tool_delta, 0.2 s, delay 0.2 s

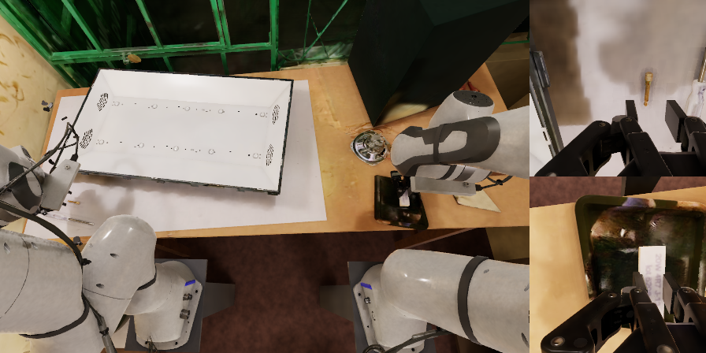R 380 780 257, -1 97 -24, -99 1 10, 22. L -652 785 258, -16 99 4, -19 1 -98, 35. Camera 833, -4 93 38, 100 4 0

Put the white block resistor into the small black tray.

R506482506499500496478 L506503492499498499499
